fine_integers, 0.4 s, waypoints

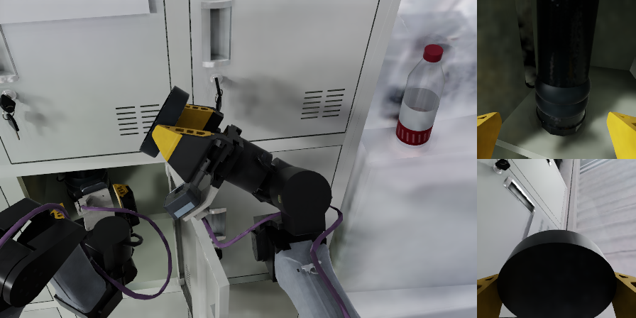R 240 -83 654, 36 84 41, -87 14 48, 86. L 422 71 301, 95 29 -5, 30 -96 3, 93. Camera -230 -77 1112, 66 -13 -74, -16 -99 3
24024,-8329,65421,-3902,12240,15082,8610,42166,7051,30070,-21215,-3464,-20253,9277

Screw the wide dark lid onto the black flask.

24016,-8319,65407,-3912,12246,15084,4543,42732,6385,29636,-21463,-3125,-20114,9300
